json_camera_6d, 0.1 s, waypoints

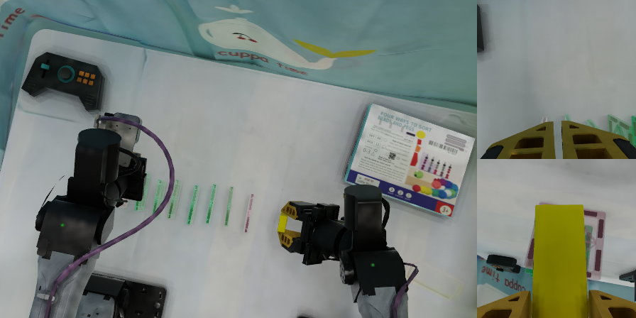R 87 113 977, -65 -18 73, -16 98 9, 28. L -190 -5 918, 8 -38 92, 98 19 -1, 0. Camera 1087, 1 -9 -100
{"right": {"position": [0.087, 0.113, 0.977], "rotation": [0.739, 0.056, 0.672, -0.161, 0.982, 0.094], "gripper": 0.028}, "left": {"position": [-0.190, -0.005, 0.918], "rotation": [0.177, -0.902, -0.393, 0.981, 0.195, -0.006], "gripper": 0.000}}

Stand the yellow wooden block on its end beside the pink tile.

{"right": {"position": [0.069, 0.108, 0.984], "rotation": [0.635, 0.081, 0.769, -0.201, 0.978, 0.063], "gripper": 0.017}, "left": {"position": [-0.190, -0.005, 0.919], "rotation": [0.174, -0.904, -0.391, 0.982, 0.191, -0.006], "gripper": 0.000}}
